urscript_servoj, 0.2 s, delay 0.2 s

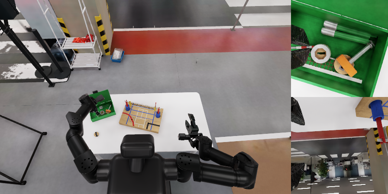R joints -75 -101 119 -135 6 28 -31, 428 -385 207, 96 9 -26, 27 -6 96, 80. L joints -81 40 -104 -49 36 39 -50, 562 408 26, 9 -6 -99, -79 -61 -3, 5. Camera -108 -42 1327, 55 -1 -84, -2 -100 -1
servoj([-1.3067, -1.7704, 2.0808, -2.3631, 0.1039, 0.4868, -0.5408]) # right
rq_move(41) # right
servoj([-1.4141, 0.6995, -1.8130, -0.8559, 0.6221, 0.6765, -0.8795]) # left
rq_move(241) # left

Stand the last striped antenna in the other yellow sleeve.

rq_move(40) # right
servoj([-1.4532, 0.7060, -1.8246, -0.8589, 0.6022, 0.6883, -0.9218]) # left
rq_move(255) # left
